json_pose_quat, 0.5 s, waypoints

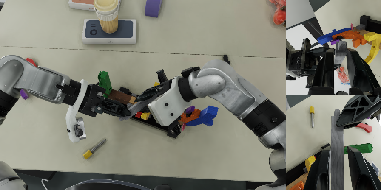R 258 15 193, -17 78 -60, 58 57 57, 18. L 231 48 193, -4 -85 -53, 32 49 -81, 14. Camera 62 -18 683, 41 6 -91, 14 -99 0
{"right": {"position": [0.258, 0.015, 0.193], "rotation": [0.211, -0.242, -0.862, -0.392], "gripper": 0.018}, "left": {"position": [0.231, 0.048, 0.193], "rotation": [0.063, 0.152, 0.861, -0.481], "gripper": 0.014}}

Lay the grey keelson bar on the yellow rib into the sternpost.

{"right": {"position": [0.257, 0.014, 0.192], "rotation": [0.213, -0.243, -0.862, -0.391], "gripper": 0.002}, "left": {"rotation": [0.063, 0.151, 0.861, -0.482], "gripper": 0.024}}
